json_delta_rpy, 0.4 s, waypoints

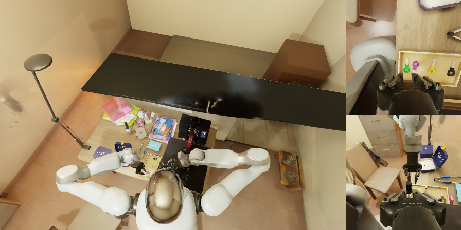R 257 39 251, -4 78 -62, 98 -9 -16, 14. L 276 186 81, -12 -25 -96, 96 -26 -5, 23. Camera -101 -20 1455, 56 -2 -83, -2 -100 1

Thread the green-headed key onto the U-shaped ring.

{"right": {"position": {"x": 0.0, "y": 0.1, "z": 0.1}, "grip": 0.00}, "left": {"position": {"x": -2.2, "y": 4.9, "z": -5.0}, "rotation": {"roll": 0.9, "pitch": -1.0, "yaw": -1.0}}}
